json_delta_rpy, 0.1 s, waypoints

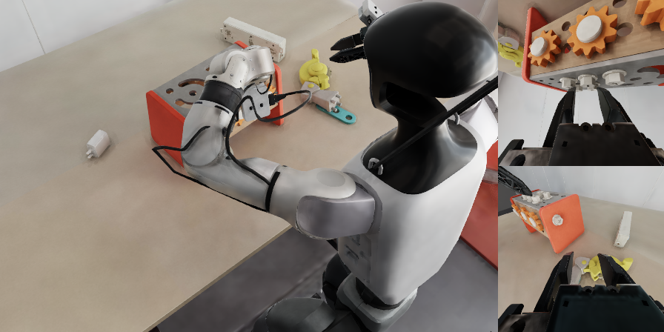R 375 -209 129, 56 72 -40, 76 -64 -8, 38. L 387 52 178, 67 -16 -72, 23 97 0, 32. Camera -220 415 780, 52 -35 -78, -55 -83 0

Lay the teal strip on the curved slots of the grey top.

{"right": {"position": {"x": 0.1, "y": 0.2, "z": 0.2}, "rotation": {"roll": 0.0, "pitch": 0.0, "yaw": -0.1}, "grip": 0.48}, "left": {"position": {"x": 1.2, "y": 0.8, "z": 0.9}, "rotation": {"roll": 0.0, "pitch": 0.2, "yaw": 0.3}, "grip": 0.41}}
